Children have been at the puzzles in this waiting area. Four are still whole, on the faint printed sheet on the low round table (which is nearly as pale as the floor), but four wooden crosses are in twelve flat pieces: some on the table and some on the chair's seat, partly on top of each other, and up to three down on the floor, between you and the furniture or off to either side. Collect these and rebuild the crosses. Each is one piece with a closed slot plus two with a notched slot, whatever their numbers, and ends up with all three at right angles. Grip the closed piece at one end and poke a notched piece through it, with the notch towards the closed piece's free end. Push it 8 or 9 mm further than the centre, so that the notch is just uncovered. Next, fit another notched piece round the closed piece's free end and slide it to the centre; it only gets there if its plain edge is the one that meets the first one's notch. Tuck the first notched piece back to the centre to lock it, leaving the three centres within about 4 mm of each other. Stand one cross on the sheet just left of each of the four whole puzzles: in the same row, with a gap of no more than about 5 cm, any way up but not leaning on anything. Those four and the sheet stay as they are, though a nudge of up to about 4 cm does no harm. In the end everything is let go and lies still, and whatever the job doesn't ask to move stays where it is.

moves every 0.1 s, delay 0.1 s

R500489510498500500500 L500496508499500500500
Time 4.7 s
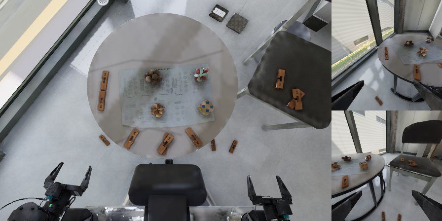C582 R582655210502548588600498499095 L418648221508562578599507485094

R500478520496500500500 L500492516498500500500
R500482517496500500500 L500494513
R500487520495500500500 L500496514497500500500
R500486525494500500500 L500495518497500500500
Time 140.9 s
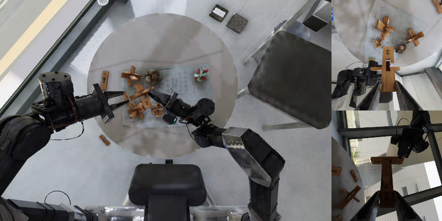C582 R482637284413485547521402507024 L467624276567563539454494588024

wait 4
L501501501
L502501501
L502501501
L502501501
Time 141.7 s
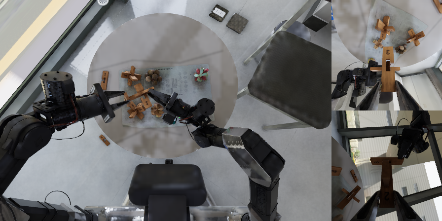C582 R482637284413485547521402507024 L468625276567564538454495589024

L502500502
L502500502
L502501501
L502501501
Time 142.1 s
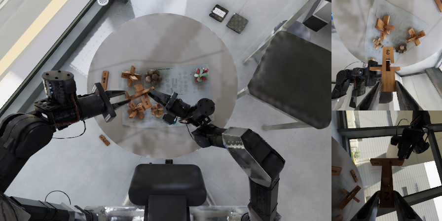C582 R482637284413485547521402507024 L468625277567564539454495588024

L501501500
L501502500
hold
L501501500
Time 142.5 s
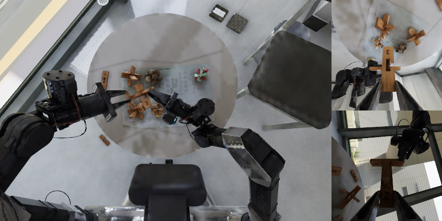C582 R482637284413485547521402507024 L469625277567563539454495588024

hold
L501501500
L502501501
L503500501
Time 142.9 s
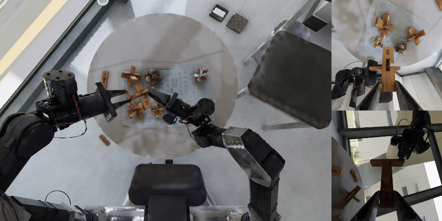C582 R482637284413485547521402507024 L469625277567563539453494588024

L503500501
hold
hold
hold
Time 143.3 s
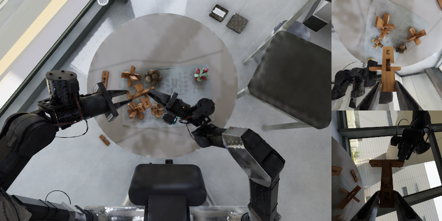C582 R482637284413485547521402507024 L469626277566564539454495588024

hold
L503501501
L505502503499501499490
L505502502
L505503503
L506502503
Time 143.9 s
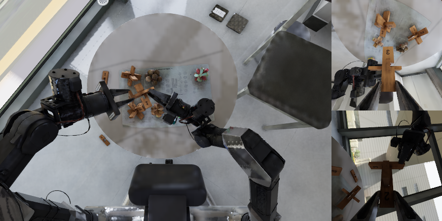C582 R482637284413485547521402507024 L471626278567563538454496589024

L505501503
L505502503500501499490
L506502503
L505502503
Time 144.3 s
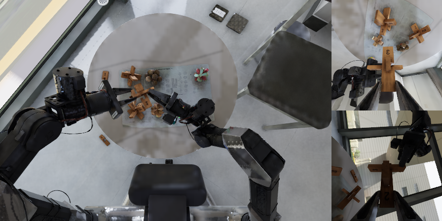C582 R482637283413485547521402507024 L473627279568563537455496589024

L505502503
L506502503499501499490
L505502503
L504502503
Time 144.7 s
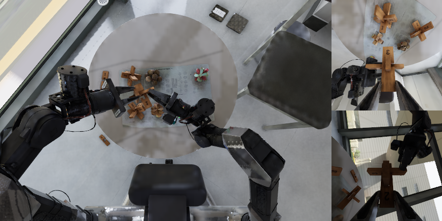C582 R482637283413485547521402507024 L475627280569563537455497589024

L503501502
L503501502
L503501501
L505502502
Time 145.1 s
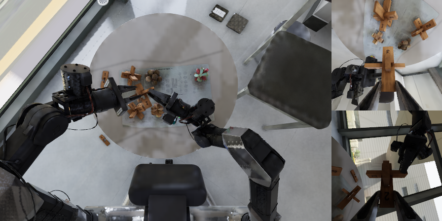C582 R482637284413485547521402507024 L476627281569563536455497590024

L506502503
L506502503
L506502503
L507502503
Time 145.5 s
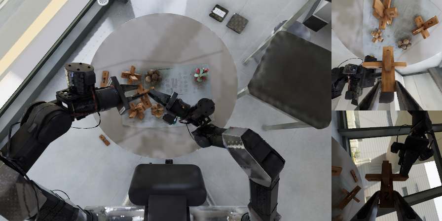C582 R482637284413485547521402507024 L478628282569562536455497589024

L506502503
L503502502
hold
hold
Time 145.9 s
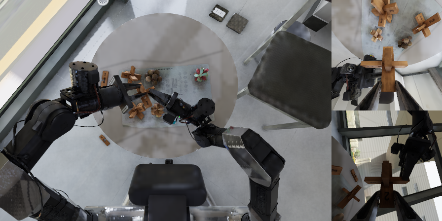C582 R482637284413485547520402507024 L480628283569563537455497589024

hold
L500500500500500500540
L500500499500500500540
L500500497505499502540
L500499495509498504540
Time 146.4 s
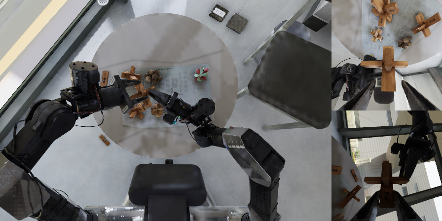C582 R482637284413485547520402507024 L480629284568562539454494589064

L500497490511499505530
L500492490512499504517
L500492490512498504505
L500493491512498505500
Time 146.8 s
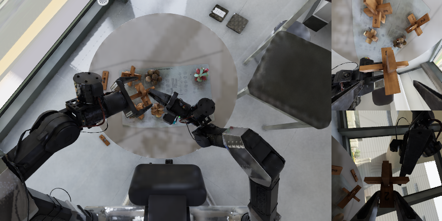C582 R482637284413485547520402507024 L480629281562560550453478585094

L499501492507499503500
L498507495
L496513498
L495514499
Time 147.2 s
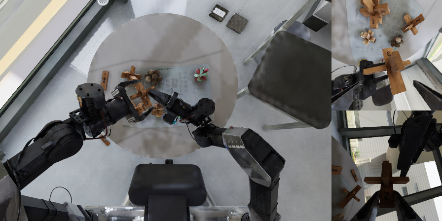C582 R482637284413485547520402507024 L481631279561558554453472584094

L495510500
L494504503
L494499506
L495499505
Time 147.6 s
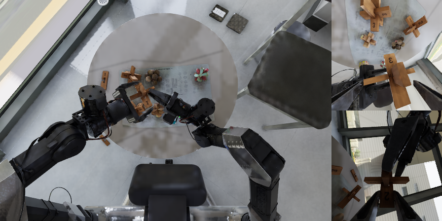C582 R482637284413485547520402507024 L480634279561559553453472584094

L495499506
L495500507
L495500506
L494501507
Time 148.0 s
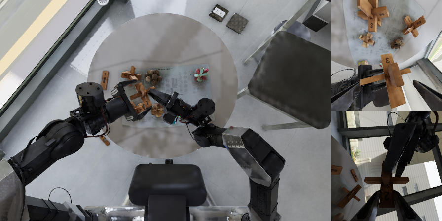C582 R482637284413485548520402507024 L479634281561559553454473584094

L494500508
L494500507
L496500505
L497500503
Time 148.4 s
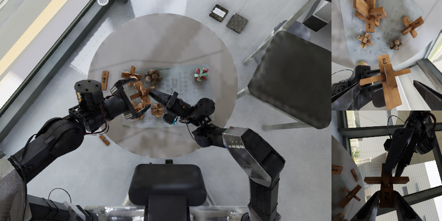C582 R482637284413486548520402507024 L478634282561559553454473584094

L497499503
L497499503
L497499503
L497500502
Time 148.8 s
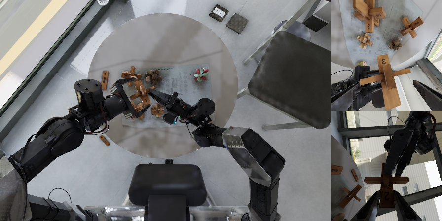C582 R482637284413486547520402507024 L478634283561559553453472584094

L498500502
L498500501
L498500501
L498500501
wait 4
L500499497
L500499493
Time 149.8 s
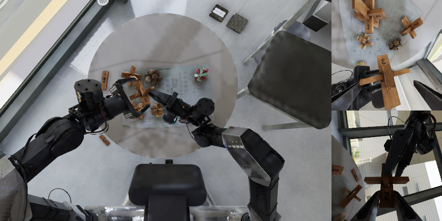C582 R482638284413486547520402508024 L477634283560559553453472584095

L492494488
L484489484
L475489479500502501500
L470492476501503504500
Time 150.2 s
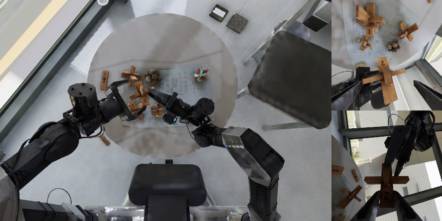C582 R482638284413486547520402508024 L472632279559559555453470583095

L473495477501503504500
R507504503498503498490 L476503477501503505500
R512510506496506495490 L476512476501504507500
R516512507496507494490 L475518475500505508500
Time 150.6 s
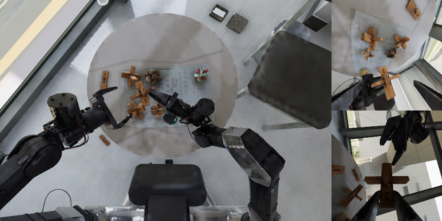C582 R483639284414489550518402509024 L461635272554564555459463583095

R511507505498505496490 L484510483500503504500
R513508506497506496490 L485512484500502504460
R516512507495507494490 L484518482500504506460
R519514508495508493490 L480526477499505508465
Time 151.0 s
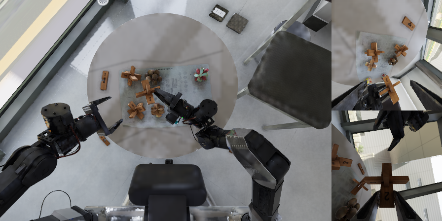C582 R488644286418497558513402513024 L453641267549568555466457584063

R513507506497505496490 L487516485499503504483
R512501505497505496490 L487516485499503504493
R514497506496508494490 L485521483499505506500
R517493506495509494490 L481529478498504507500
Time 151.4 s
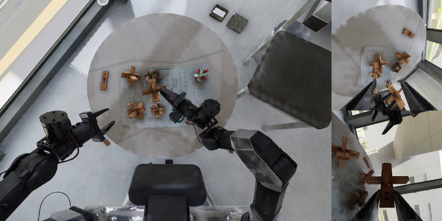C582 R493647289424508565506402519024 L446649262545572553475453584047

R511492503498505497490 L489519485498502504500
R503484499498504497490 L489518484498503504500
R498481497496507494490 L486522483499505505500
R495473495495507494490 L481529479498505507500
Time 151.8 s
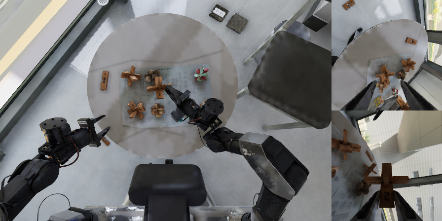C582 R496645289432519571499403526024 L439657258540575552483450585047

R496475497499504498490 L488520485498503504500
R502480502499504498490 L489519485497502503500
R507488506496507495490 L487523483498505505500
R508487508495508494490 L482530479497505507500
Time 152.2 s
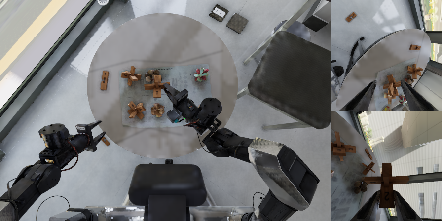C582 R497639289439527575495405531024 L432664253535578551492448585047

R504486505498505498490 L489521485497502503500
R508496508498505497490 L490522484496502503500
R513508512496507495490 L487525483497505505500
R515512514495508494490 L483532479495505506500
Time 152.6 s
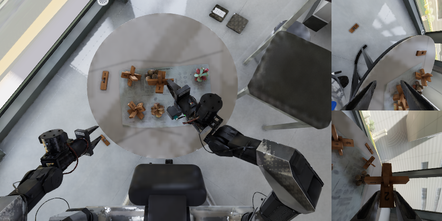C582 R499637292447533578493407535024 L425673249530581550501447585047

R510508510496505496490 L490522485496502502500
R509510510496505496490 L491524486496502502500
R512514512495508494490 L489528485496505504500
R514518514495509493490 L486535481494505505500
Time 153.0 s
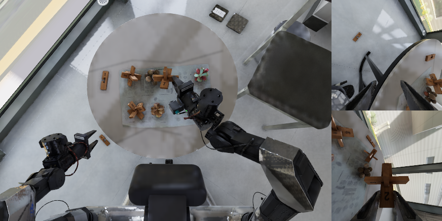C582 R505640296457541581491409541024 L419681245525584548510448585047

R508512509496505496490 L492526485495503502500
R509513508496505496490 L494527486495503501500
R512515511495507494490 L492532486495505503500
R514518513494509493490 L489539483494505504500
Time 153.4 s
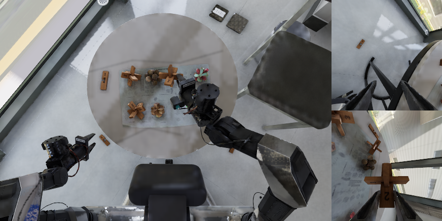C582 R509644300467548581489412547024 L413690242520586546520450585047

R508513509496505496490 L495529485494502501500
R507515508497505496490 L496530485493502501500
R511518510495507494490 L494534488495505503500
R513521511494508493490 L493541486493505503500
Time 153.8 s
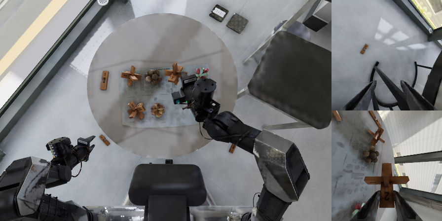C582 R513649303477555581487416553024 L408700240515588544528453584047

R508515508496505495490 L498532485492502500500
R506516507496506495490 L499532487493503500500
R508519508495508494490 L497535491495505503500
R509523509495508493490 L496543488493505503500
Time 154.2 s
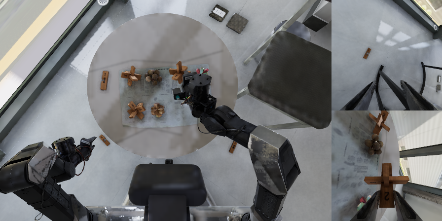C582 R516654306489560579487420559024 L404711239510591541535459584047

R506519505496505495490 L502532487493504500500
R503520503497503497490 L503531488493504500500
R503520502497503497490 L501531494495505501500
R504520503497503497490 L502532494495505501500
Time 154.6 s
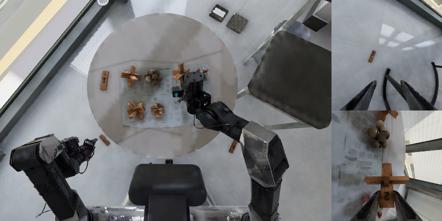C582 R518661307496564576486424563024 L401722237506593535541466584047

R503518502498503498490 L503529492495504500500
R502513501499502498490 L506520494496503499500
R501511500 L506516495496502499500
R501509501 L506514496497503499500
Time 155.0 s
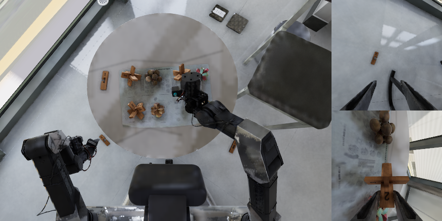C582 R518665308499565576486425565024 L400730235504595532545470584047

R502508500 L505513497497503498500
R502508500 L506512496497502498500
R501507500 L505511497498502498500
R501507500 L506511497498502499500
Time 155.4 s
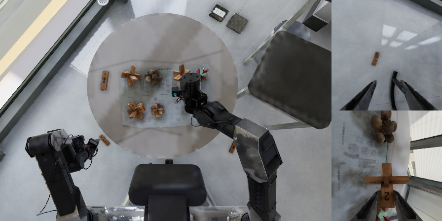C582 R519666308500565576487425565024 L399733235503595530547472584047

R501508500 L506511497498502499500
R501507500 L507509497498502498500
R502506500 L507506497498502497500
R502504500 L507503498499502497500
